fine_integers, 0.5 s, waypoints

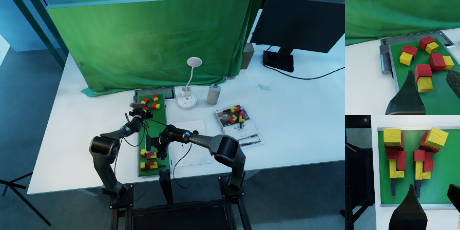R 185 78 100, 0 28 -96, 100 0 0, 57. L 468 158 100, 85 -19 -50, -21 -98 0, 57. Camera -173 15 1040, 53 -3 -85, -8 -100 -2
18545,7810,10029,-20663,-20694,-3007,5720,46773,15825,10022,26144,-2787,15112,5735

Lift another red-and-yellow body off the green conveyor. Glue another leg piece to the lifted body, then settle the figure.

18318,8384,10160,-20484,-20540,-3204,5764,46787,15824,10041,26122,-2795,15138,5782
